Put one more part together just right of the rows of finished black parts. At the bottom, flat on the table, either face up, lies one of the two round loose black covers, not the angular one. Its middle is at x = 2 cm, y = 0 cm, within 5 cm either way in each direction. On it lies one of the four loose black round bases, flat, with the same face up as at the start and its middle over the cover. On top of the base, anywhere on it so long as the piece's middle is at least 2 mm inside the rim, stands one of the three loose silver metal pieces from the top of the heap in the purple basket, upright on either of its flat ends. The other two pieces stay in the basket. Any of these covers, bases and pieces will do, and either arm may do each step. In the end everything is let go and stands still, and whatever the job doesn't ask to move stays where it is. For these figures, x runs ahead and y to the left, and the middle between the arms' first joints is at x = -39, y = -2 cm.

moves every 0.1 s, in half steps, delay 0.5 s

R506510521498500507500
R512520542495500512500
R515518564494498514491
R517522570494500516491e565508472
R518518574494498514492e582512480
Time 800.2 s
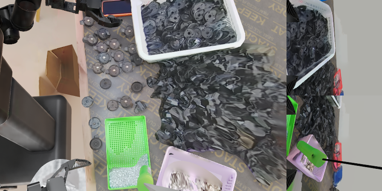C569 R475716270590525535536501407094e351739265 L488717410596526495494500400095e368748412

R517520570494498516490
R518518574494498516493
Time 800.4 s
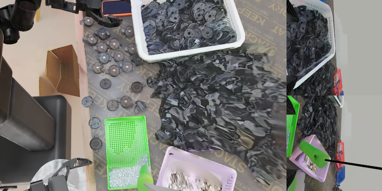C569 R475718272590529534535502406094e353740264 L488717410596526495494500400095e368748412

R519516571495500518495
R512518538494502516500e572470431
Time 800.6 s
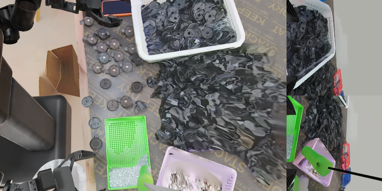C569 R477721280587536532534502406089e360741262 L488717410596526495494500400095e368748412

R513522548493502521494e590464436
R516526560492502525495e598450428
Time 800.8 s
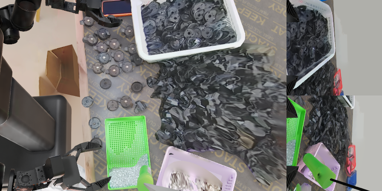C569 R478724284585541531534502406085e366742260 L488717410596526495494500400095e368748412

R518534574491502529500e608438425
R510532553492502525500e578444437
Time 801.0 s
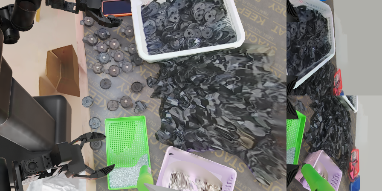C569 R480726293583545532534502406080e375742258 L488717410596526495494500400095e368748412

R507534550490500524495e578446458
R512530559490500524495
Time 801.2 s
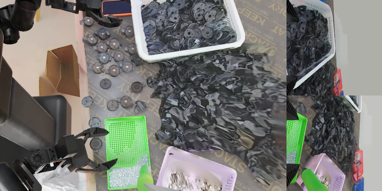C569 R481727295582548531534502406080e380740254 L488717410596526495494500400095e368748412

R515528569490498525500
R515526571492498525495e598458517
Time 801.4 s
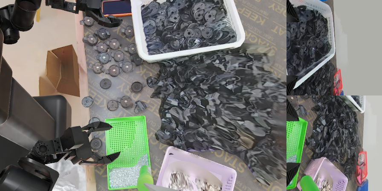C569 R483728303578555529532503405076e389735247 L488717410596526495494500400095e368748412

R517524570492500525500e595454522
R513524556489500522500
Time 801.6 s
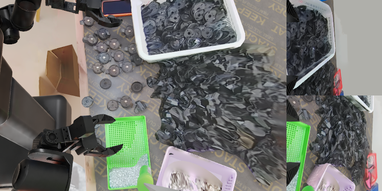C569 R484732307573563526531503405075e398730242 L488717410596526495494500400095e368748412

R514522560490500524500
R516524566490502525500e592420525
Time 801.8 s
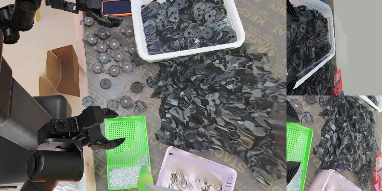C569 R485735314567570524531503405072e407726243 L488717410596526495494500400095e368748412

R517520553489502522500
R515520554489500522494
